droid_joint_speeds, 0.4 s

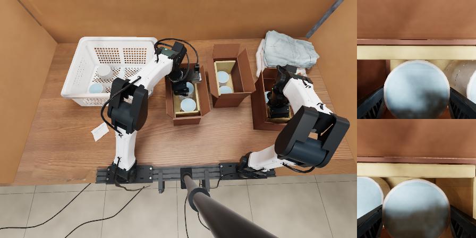R joints -22 93 62 -53 21 72, 255 -416 89, -5 -38 -92, -100 8 2, 72. L joints -26 124 102 -58 20 60, 383 -10 84, -1 -38 -93, -100 -3 2, 72. Camera -27 33 790, 34 -1 -94, -3 -100 0

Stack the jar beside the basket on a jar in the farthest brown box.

[0.02, -0.11, 0.23, -0.19, 0.00, 0.03, 0.06, 0.02, -0.04, 0.21, -0.18, 0.00, 0.01, 0.05]
